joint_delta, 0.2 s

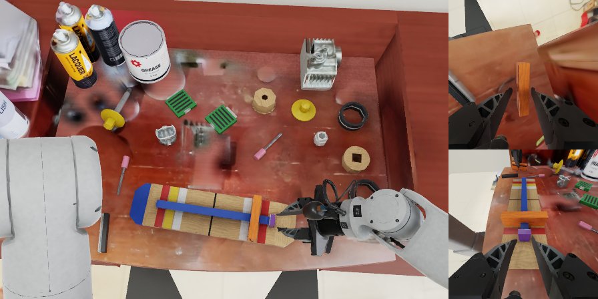R joints -150 14 120 -118 51 3 38, 307 -128 56, 6 73 -69, 100 -10 -1, 34. L joints 138 93 -64 -118 37 -2 15, 329 373 34, 9 20 -98, 40 89 22, 41. Camera 103 -12 972, 38 2 -93, 6 -100 0

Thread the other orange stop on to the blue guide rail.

R520476498498489508525501 L502497501500500503498501
